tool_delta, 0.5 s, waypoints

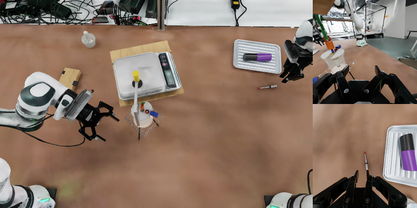R 612 932 564, -23 95 -20, 4 22 98, 31. L -177 820 262, 81 34 -47, -50 0 -87, 88. Camera 1023, -1 91 42, 100 1 0

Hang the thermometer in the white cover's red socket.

R494505515491499488499 L500500500500500500499
